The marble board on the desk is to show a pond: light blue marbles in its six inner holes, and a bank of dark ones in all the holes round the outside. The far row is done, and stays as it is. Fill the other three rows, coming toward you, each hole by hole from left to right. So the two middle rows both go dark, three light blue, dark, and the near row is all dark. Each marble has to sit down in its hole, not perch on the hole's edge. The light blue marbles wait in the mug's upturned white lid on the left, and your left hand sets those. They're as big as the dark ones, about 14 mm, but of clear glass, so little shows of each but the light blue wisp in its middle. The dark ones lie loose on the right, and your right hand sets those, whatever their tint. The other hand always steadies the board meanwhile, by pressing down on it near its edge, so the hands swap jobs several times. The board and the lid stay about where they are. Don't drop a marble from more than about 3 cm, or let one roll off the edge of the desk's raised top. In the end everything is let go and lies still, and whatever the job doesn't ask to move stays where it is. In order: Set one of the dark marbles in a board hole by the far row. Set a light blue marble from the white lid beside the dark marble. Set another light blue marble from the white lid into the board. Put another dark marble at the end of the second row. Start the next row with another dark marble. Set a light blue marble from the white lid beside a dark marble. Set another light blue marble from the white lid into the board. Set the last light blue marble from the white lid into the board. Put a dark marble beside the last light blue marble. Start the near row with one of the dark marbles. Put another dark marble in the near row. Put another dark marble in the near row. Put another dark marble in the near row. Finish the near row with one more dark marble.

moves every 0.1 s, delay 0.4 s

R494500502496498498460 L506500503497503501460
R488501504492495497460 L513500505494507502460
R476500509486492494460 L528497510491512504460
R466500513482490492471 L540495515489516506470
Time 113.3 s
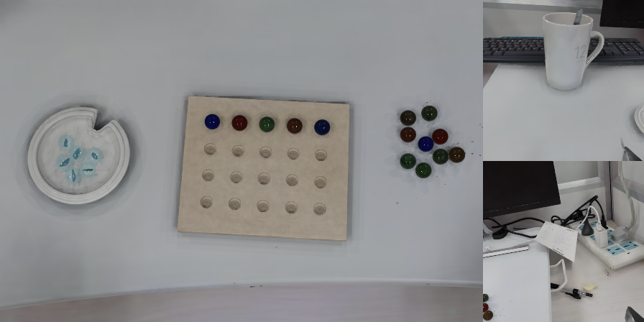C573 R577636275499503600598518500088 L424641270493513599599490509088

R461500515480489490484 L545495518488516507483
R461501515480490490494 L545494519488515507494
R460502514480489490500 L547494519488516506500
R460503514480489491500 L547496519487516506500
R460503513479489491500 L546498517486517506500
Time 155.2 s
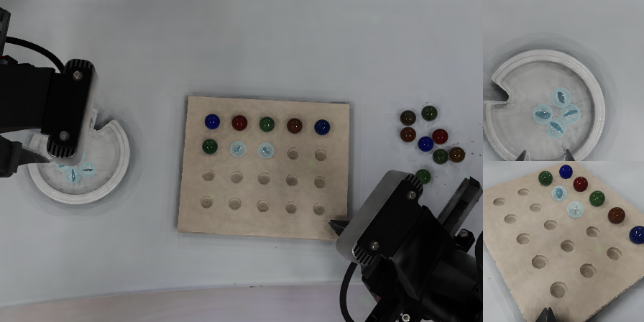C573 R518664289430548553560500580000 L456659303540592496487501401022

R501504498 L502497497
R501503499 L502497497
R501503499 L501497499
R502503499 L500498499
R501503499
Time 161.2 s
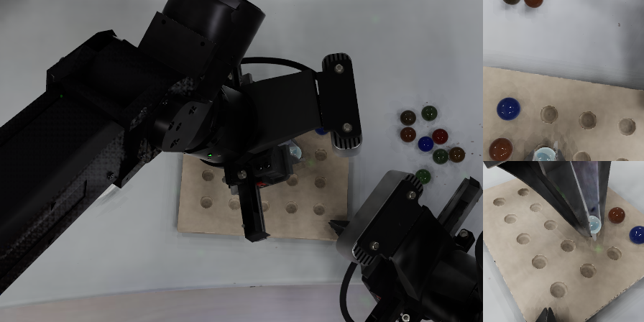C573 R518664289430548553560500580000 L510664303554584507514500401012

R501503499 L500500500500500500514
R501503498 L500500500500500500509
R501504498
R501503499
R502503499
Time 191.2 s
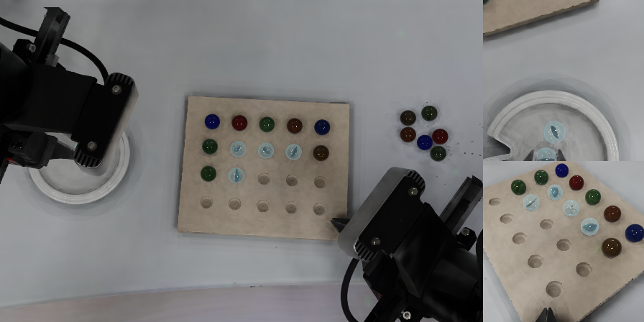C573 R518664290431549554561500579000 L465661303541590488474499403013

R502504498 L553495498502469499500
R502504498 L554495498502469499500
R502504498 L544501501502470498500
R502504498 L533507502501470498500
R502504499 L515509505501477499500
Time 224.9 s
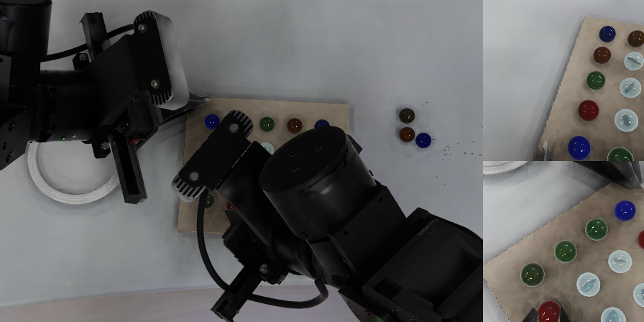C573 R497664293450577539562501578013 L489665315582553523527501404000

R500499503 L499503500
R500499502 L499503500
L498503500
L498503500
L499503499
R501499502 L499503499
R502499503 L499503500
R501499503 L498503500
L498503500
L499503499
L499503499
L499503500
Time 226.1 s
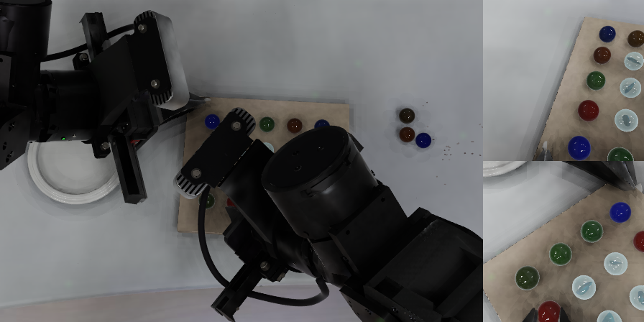C573 R497664294450577540563501578013 L489665315582553523527501404000

L498503500
L498503500
L499503499
L499503499
L499503500
R500500500500500500514 L498503500
R500500500500500500509 L498503500
L499503499
L499503499
L499503500
L499503500
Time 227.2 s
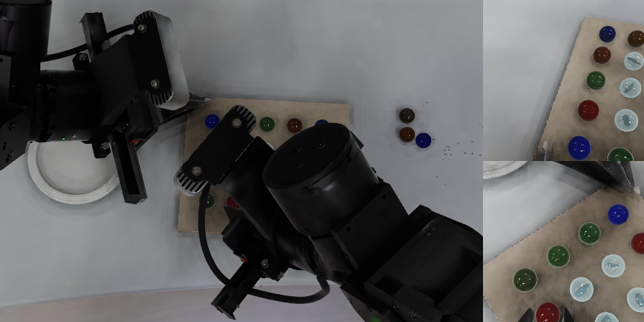C573 R497664294449577540563501578022 L489665315582553523527501404000

R501492499 L498503499
R502484498 L498503500
R507482499499501498500 L499503500
R511485500498501497500 L499503499
R527494504496502495500 L499503499
R539500508495503494500 L498503500
R548502511495503493500 L498503500
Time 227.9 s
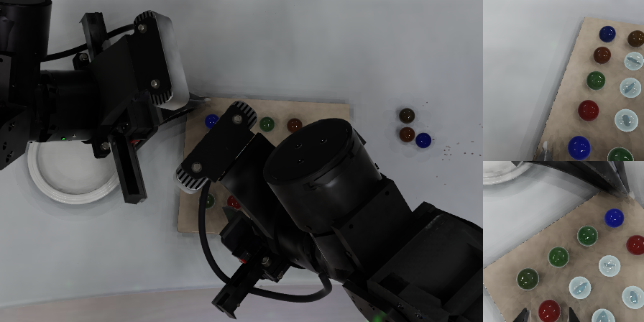C573 R498660294450577540563501578022 L489665315582553523527501404000

R550501511495502494500 L499503500
R551501511494501494500 L499503499
R550501511494501494500 L499503499
R548502509494501494500 L498503500
R547503508494501493500 L498503500
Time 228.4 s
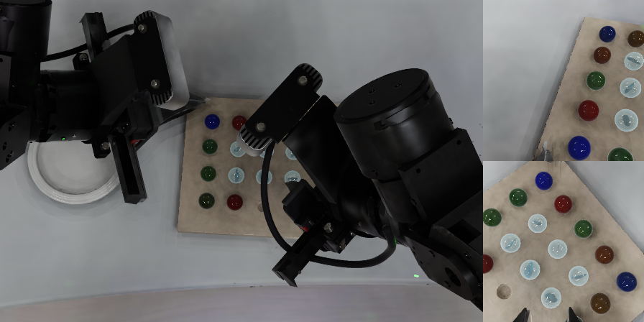C573 R516659300459583537567500574022 L489665315582553523527501404000

R534504504494501494500 L499503500
R522503501495500496500 L499503499
R510503498497499498500 L499503499
R503502497 L498503500
R500502497 L498503500
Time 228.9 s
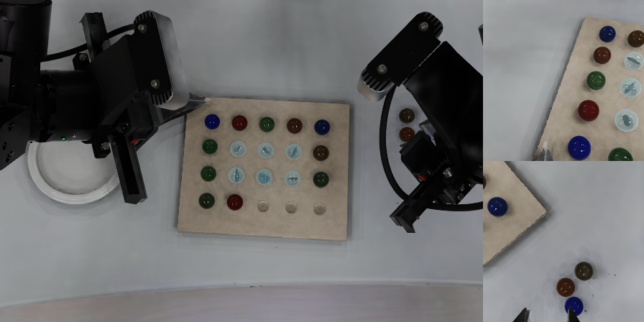C573 R537659306468589533570499571022 L489665315582553523527501404000

R500502497 L499503500
R500502497 L499503499
R500502497 L499503499
R500501497 L498503500
R500501498 L498503500
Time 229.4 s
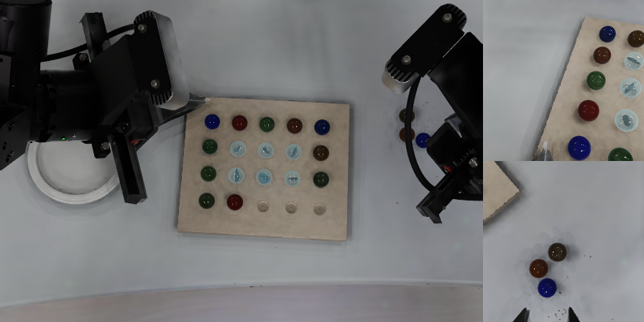C573 R541659307470590531570499571022 L489665315582553523527501404000

L499503499
L499503499
L499503500
R498506501 L499503500
R495512503 L498503500
R495514505 L498503500
R495512507 L499503499
R496508506 L499503499
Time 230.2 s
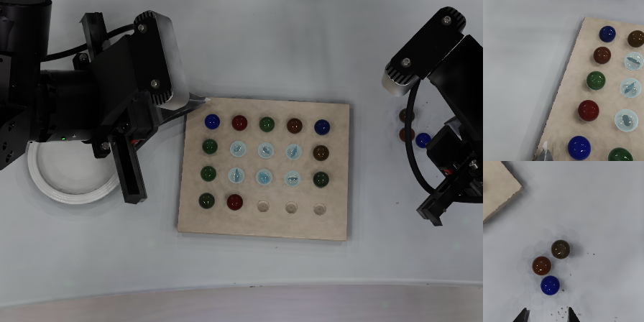C573 R541660306470591530570500572022 L489665315582553523527501404000

R497506505 L499503500
R498504504 L498503500
R499503503 L498503500
R500501502 L499503499
R501500502 L499503499
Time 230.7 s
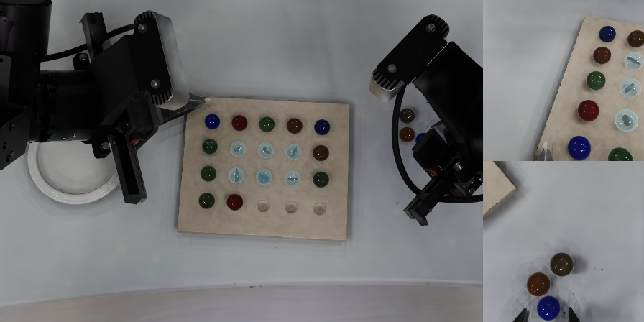C573 R539665308469591529569500572022 L489665315582553523527501404000

R501500502 L499503500
R501500502 L499503500
L499503500
L498503500
L498503500
L499503499
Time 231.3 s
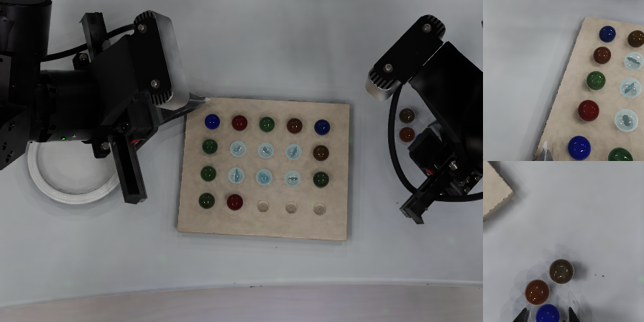C573 R539666308469591530570500572022 L489665315582553523527501404000

R500500500500500500487 L499503499
R500500500500500500487 L499503500
R500500500500500500493 L498503500
L498503500
L499503499
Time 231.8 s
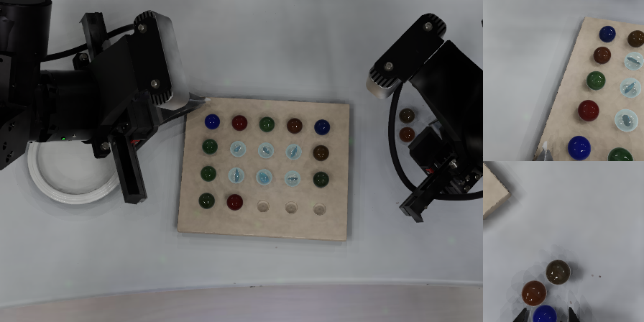C573 R539666309470591530570500571019 L489665315582553523527501404000

L499503499
R500491500500500500506 L499503500
R500481500 L498503500
R494479497 L498503500
R488481495501501501500 L499503499
R473489488502502503500 L499503499
R461493484503503504500 L499503500
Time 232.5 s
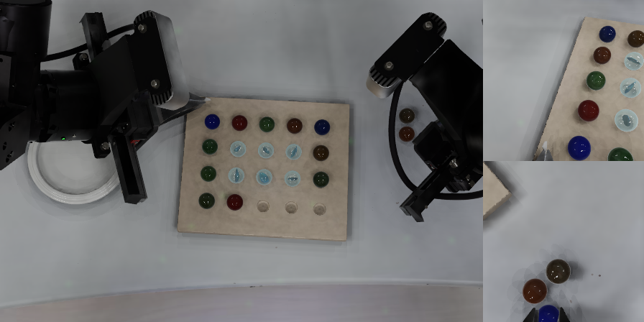C573 R539664309470591529570500571012 L489665315582553523527501404000

R453495481504503504500 L498503500
R452496483504503504500 L498503500
R453496484504504504500 L499503499
R453496484504504504500 L499503499
R464503488504505504500 L499503500
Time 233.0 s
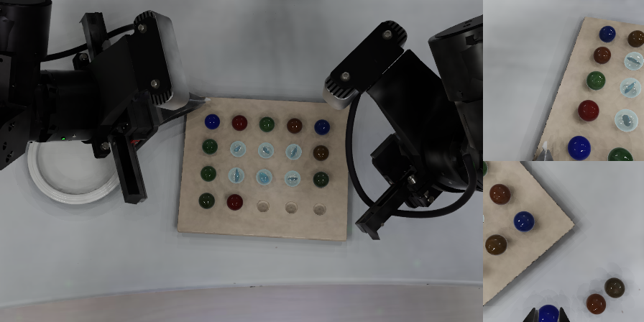C573 R525660302468589532571500571012 L489665315582553523527501404000

R474509493504505504500 L499503500
R487511498503504503500 L498503500
R494508502503502502500 L498503500
R498505502 L499503499
R499503502 L499503499
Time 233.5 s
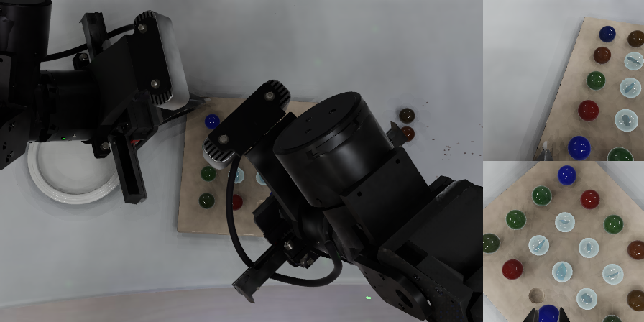C573 R504662293464585538573501569012 L489665315582553523527501404000

L498503500
L498503500
L499503499
L499503499
L499503500
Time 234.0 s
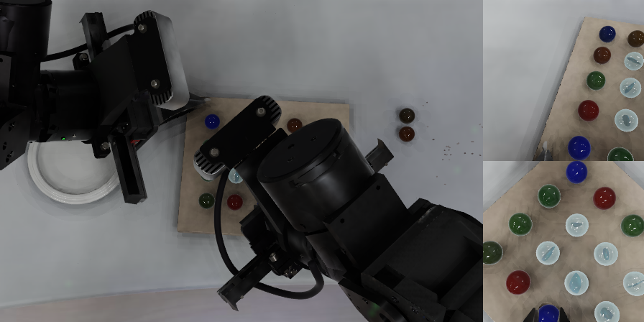C573 R504665294463584540574501567012 L489665315582553523527501404000

L499503500
L498503500
L498503500
R500500500500500500514 L499503499
R500500500500500500509 L499503499
L499503500
L498503500
L498503500
L499503499
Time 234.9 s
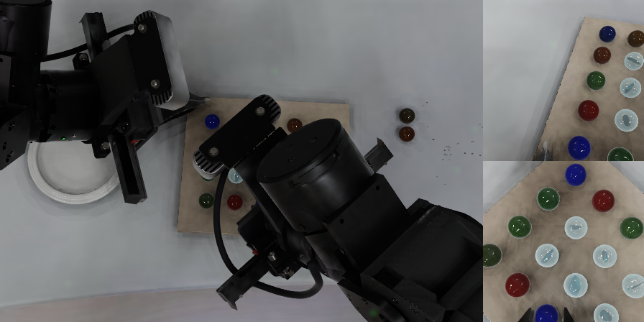C573 R504664294463584541574500567019 L489665315582553523527501404000

R500491499 L499503499
R501483498 L498503500
R506481500499503499500 L498503500
R511483503498505499500 L499503499
R527492509496509498500 L499503499
R540497515496511497500 L499503499
R549499519496513497500 L499503500
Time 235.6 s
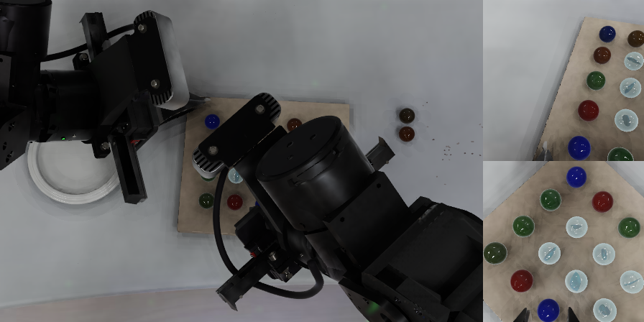C573 R504661294464584541575500566022 L489665315582553523527501404000

R550499519496512498500 L498503500
R549499518495511498500 L498503500
R547499517495511497500 L499503499
R533499512496508498500 L499503499
R522501507496505498500 L499503500
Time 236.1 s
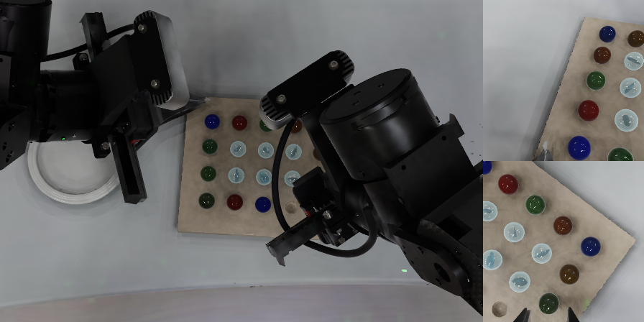C573 R522660301475588541586500551022 L489665315582553523527501404000

R509500502497502499500 L498503500
R503499500 L498503500
L499503499
L499503499
L499503500
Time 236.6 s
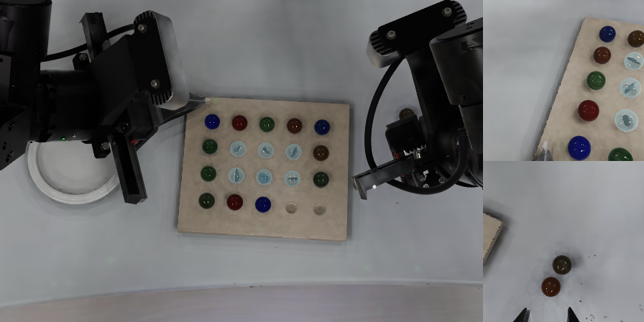C573 R537660307484590540592500538022 L489665315582553523527501404000

L499503500
L498503500
L498503500
L499503499
R498505502 L499503499
R496511504 L499503499
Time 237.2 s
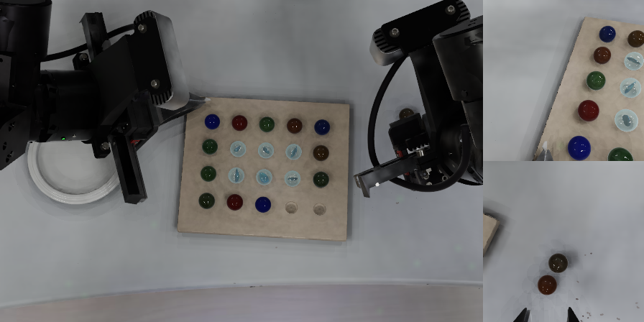C573 R537660307484591539592500538022 L489665315582553523527501404000

R495514506 L498503500
R496513507 L498503500
R497510505 L499503500
R498508503 L499503499
R499505502 L499503499
R499504501 L498503500
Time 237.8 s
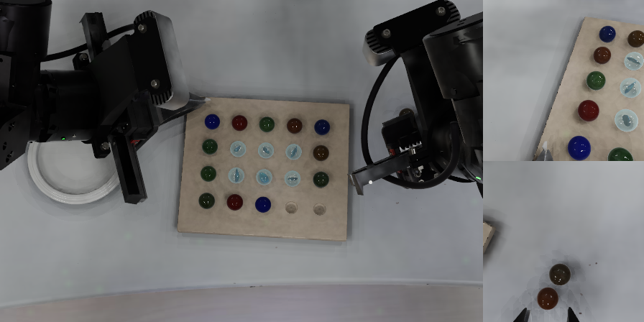C573 R536663309484591538592500539022 L489665315582553523527501404000

R499502501 L498503500
L499503499
L499503499
L499503500
L498503500
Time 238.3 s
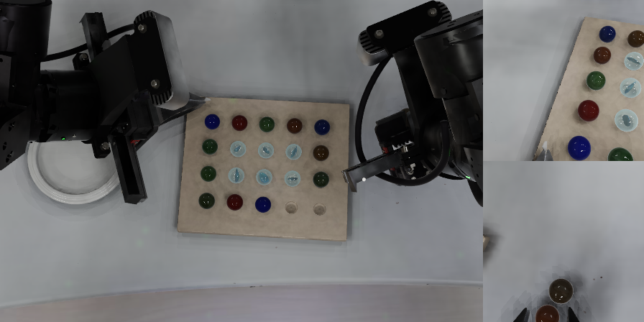C573 R536666310484591538592500539022 L489665315582553523527501404000

L498503500
L499503499
L499503499
L499503500
R500500500500500500487 L499503500
R500500500500500500487 L498503500
R500500500500500500494 L498503500
R500500500 L499503499
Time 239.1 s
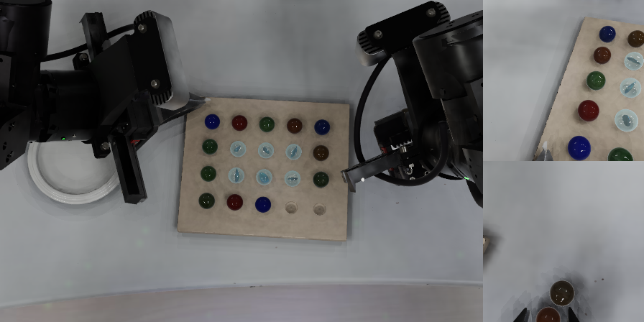C573 R535666310483591539592500539022 L489665315582553523527501404000

L499503499
L499503500
R500491500 L498503500
R501482500 L498503500
R495479496501497500500 L499503500
R489480492501495500500 L499503499
R473488482500492500500 L499503499
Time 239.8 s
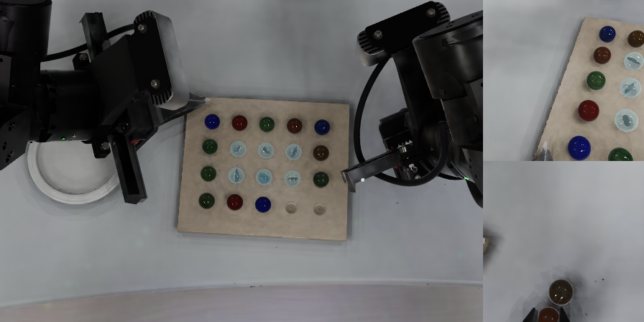C573 R535666310484591538592500539012 L489665315582553523527501404000

R461493475500490500500 L499503500
R454496470500489500500 L498503500
R455498470500490500500 L498503500
R467503478500491500500 L499503499
R478508486500492500500 L499503499
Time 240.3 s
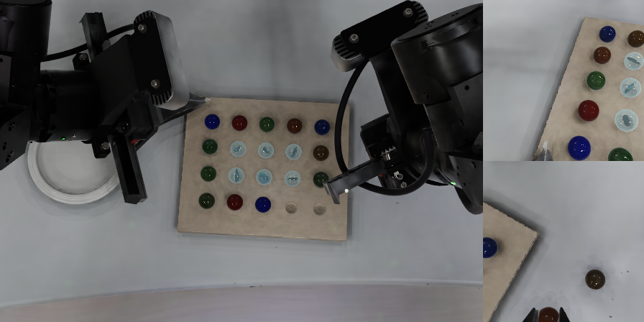C573 R528660306480591537589500546012 L489665315582553523527501404000

R489511494501494499500 L499503500
R494511497501495500500 L498503500
R496506499501497500500 L498503500
R498504500 L499503499
L499503499
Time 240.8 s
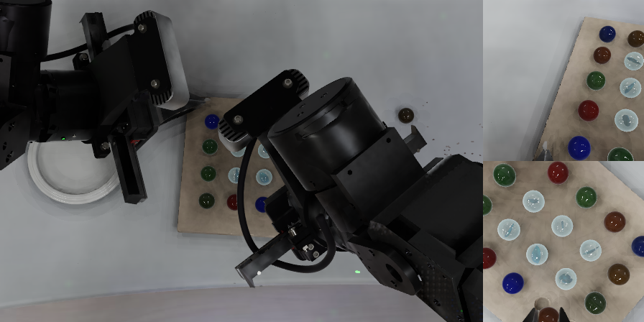C573 R510662294474591533579501561012 L489665315582553523527501404000

L499503500
L499503500
L498503499
L498503500
L499503500
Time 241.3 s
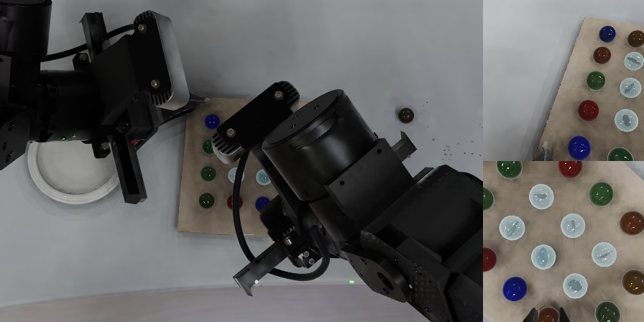C573 R510664294473591533578500563012 L489665315582553523527501404000

L499503499
L499503499
R500499500500500500509 L499503500
R500499500500500500509 L498503500
R500500500500500500506 L498503500
L499503499
L499503499
L498503500
R500492499 L498503500
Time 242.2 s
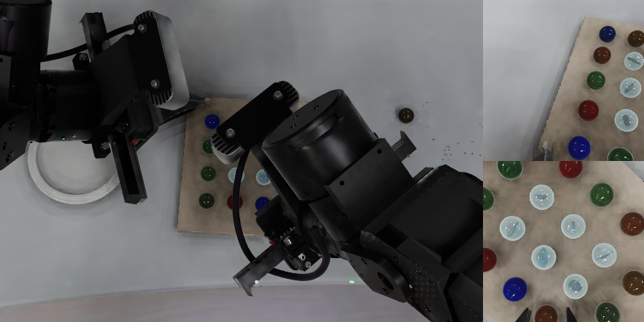C573 R509664294473591533578500563020 L489665315582553523527501404000

R501484499 L499503499
R507482502500503500500 L499503499
R513484506500506500500 L498503500
R531492518500511500500 L498503500
R547497530500515500500 L499503499
R555500535500516500500 L499503499
R554501534500515500500 L499503500
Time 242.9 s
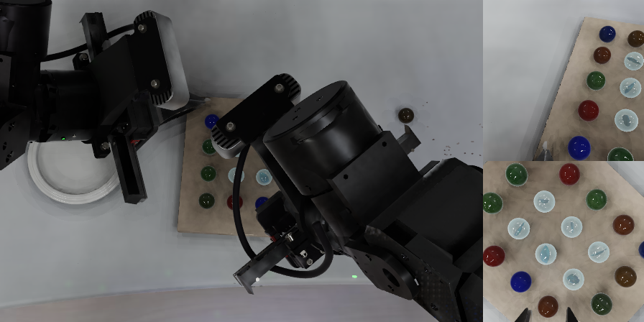C573 R510660294473591533578500563020 L489665315582553523527501404000

R539501525500511500500 L498503500
R525501517500508500500 L498503500
R510500508500504501500 L499503499
R503499503 L499503499
L499503500
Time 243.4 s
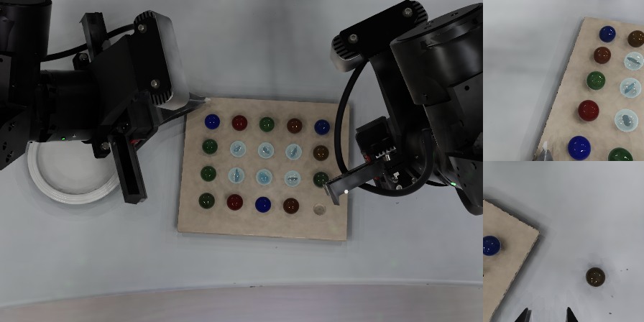C573 R533659308482591538591500542020 L489665315582553523527501404000

L499503499
L498503500
L498503500
L499503499
L499503499
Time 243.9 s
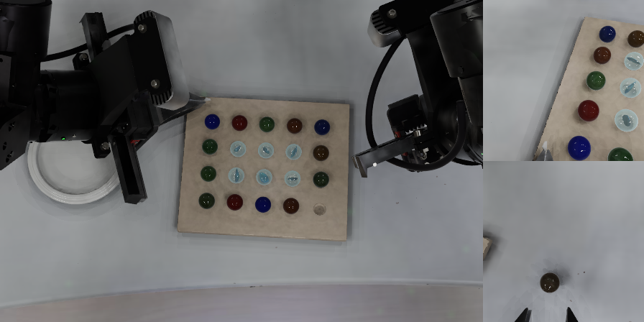C573 R537660311484591539593500538020 L489665315582553523527501404000

L498503500
R499505503 L498503500
R498511506 L499503499
R497514507 L499503499
R498514506 L499503500
R498510504 L499503500
R499508503 L499503500
R500506501 L498503500
R500505500 L498503500
R500503500 L499503500
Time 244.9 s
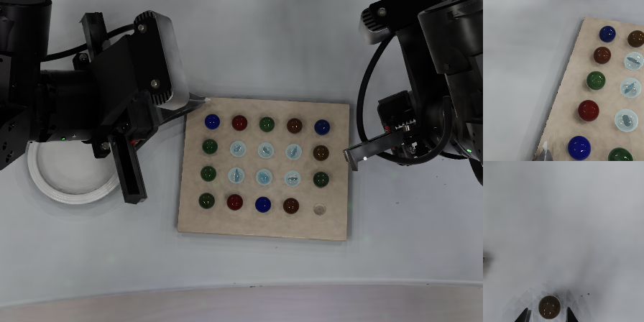C573 R536664314484591539593500538020 L489665315582553523527501404000

R501503499 L499503499
R500502499 L499503499
R500502499 L498503500
R501502499 L498503500
L499503499
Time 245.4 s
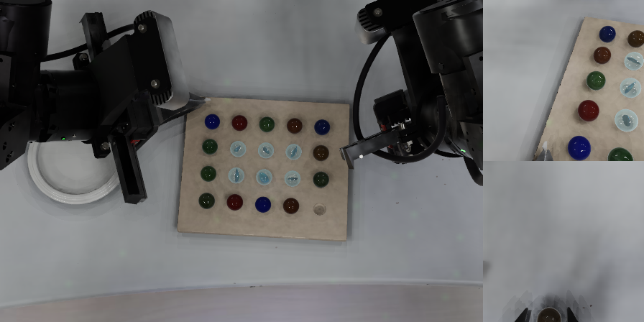C573 R535666315484590539593500538020 L489665315582553523527501404000

L499503499
L498503500
L498503500
R500500500500500500488 L499503499
R500500500500500500488 L499503499
R500500500500500500494 L499503499
L499503500
L498503500
L498503500
R500491499500500500506 L499503499
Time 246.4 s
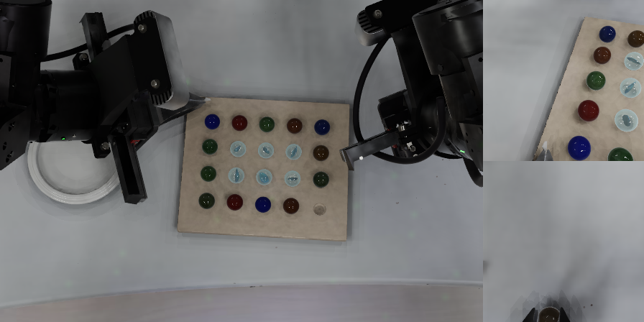C573 R535666314484591539593500538013 L489665315582553523527501404000

R500481499 L499503499
R495478495500498500500 L499503500
R491480491501496500500 L498503500
R479489477500492500500 L498503500
R468494466500490500500 L499503499
R462497461500489500500 L499503499
R463497462501490500500 L499503500
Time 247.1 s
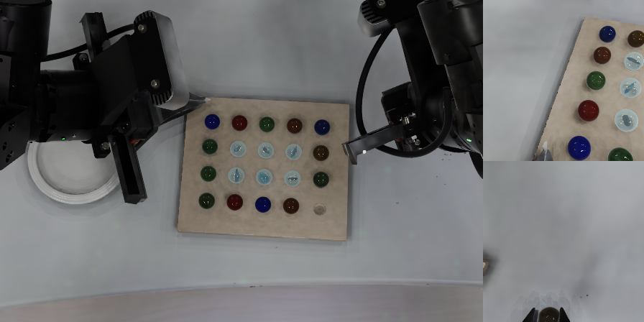C573 R535661313483591539592500539013 L489665315582553523527501404000

R473502472501492500500 L498503500
R482507481501493500500 L498503500
R492509491501495500500 L499503499
R495507497502496500500 L499503499
R496504500502497500500 L499503500
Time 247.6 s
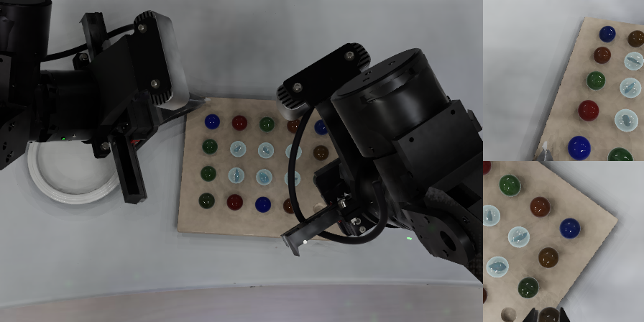C573 R519660297477591534584501555013 L489665315582553523527501404000

R497503500 L499503500
R499502500 L498503500
L498503500
L499503499
L499503499
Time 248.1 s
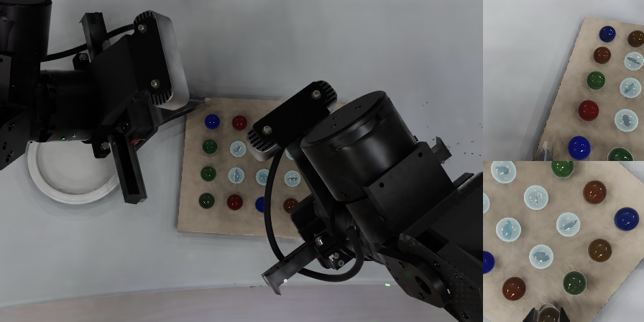C573 R516664293474591534580501559013 L489665315582553523527501404000

L499503500
L498503500
L498503500
L499503499
R500500500500500500514 L499503499
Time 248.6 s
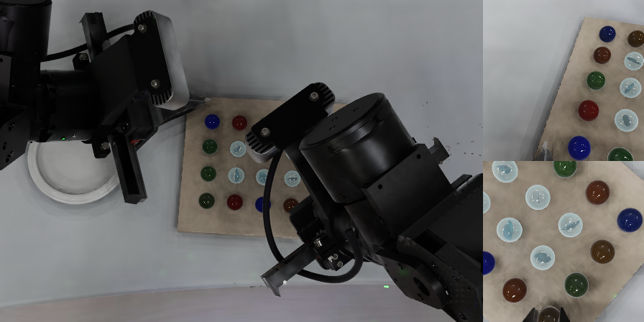C573 R515664293474591534580500560013 L489665315582553523527501404000

R500500500500500500509 L499503500
L499503500
L498503500
L498503500
L499503499
R501492500 L499503499
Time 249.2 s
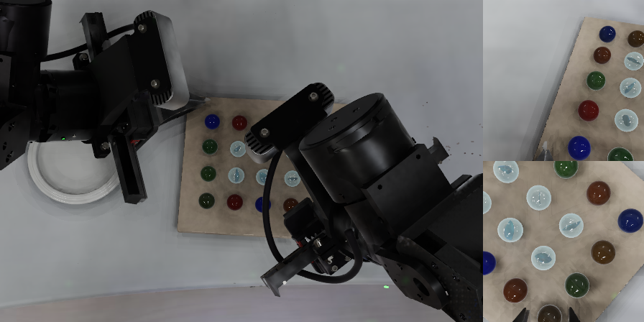C573 R515664293474591534580500560022 L489665315582553523527501404000

R501484499 L499503500
R504478497503500503500 L498503500
R506477495506501505500 L498503500
R513476489511501508540 L497492499
R519473485515501511540 L496482498
R522468484517501512540 L495476494499495502500
R522467485517501513533 L496470492500491500500
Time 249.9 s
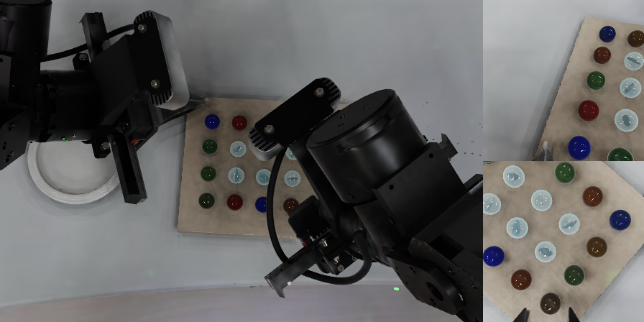C573 R517658292472589537580500560022 L489665315582553523527501404000

R516475489514501510520 L495464481501485499540
R510483493510501508508 L493464471502480499540
R504491498506500505500 L491463466502478499540
R501495500503500502500 L489462465502477499540
R499497501 L489464464502476499540
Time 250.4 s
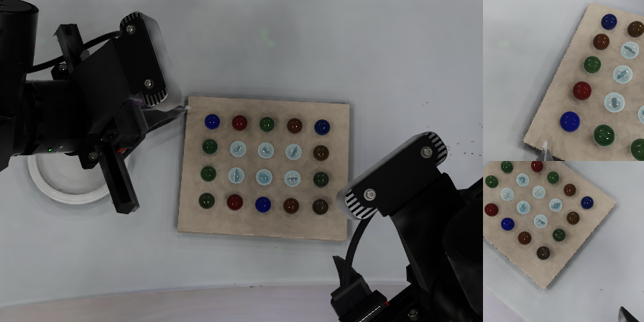C573 R527646283459572556581500559086 L484661309572562530541497409010

R500498501 L488467463500476500530
R500498501 L492474474500481499514
R500498501 L496479484500485498500
L502486493501492497500
L505487499502498496500
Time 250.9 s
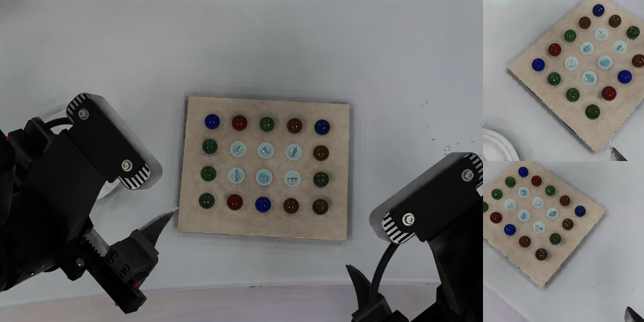C573 R528644282457568560581500559087 L477650289550568554573501432083

L507488502503502495500
L509487502503503495500
L509486502503503494500
L509486502503503494500
L508487503503502495500
